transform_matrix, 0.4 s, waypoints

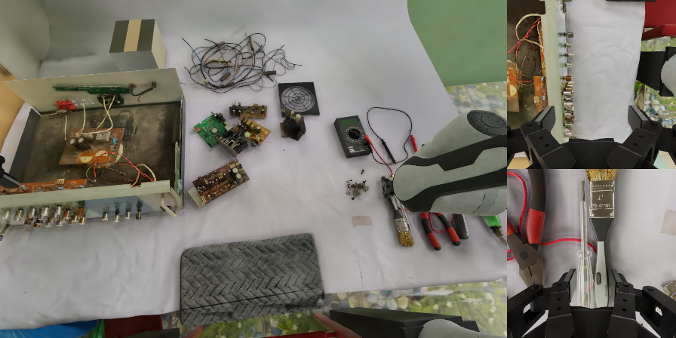R 379 -406 25, 0 0 -100, -1 100 0, 39. L 321 410 299, -4 2 -100, -100 -2 4, 85. Camera 155 14 723, 43 -4 -90, -9 -100 0
right matrix: -1.000 -0.009 -0.005 0.379 -0.009 1.000 -0.004 -0.406 0.005 -0.004 -1.000 0.025; gripper: 0.039
left matrix: 0.021 -0.999 -0.043 0.321 -1.000 -0.022 0.018 0.410 -0.019 0.043 -0.999 0.299; gripper: 0.085

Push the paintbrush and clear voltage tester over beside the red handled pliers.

right matrix: -1.000 -0.011 -0.003 0.381 -0.011 1.000 -0.006 -0.407 0.003 -0.006 -1.000 0.084; gripper: 0.085
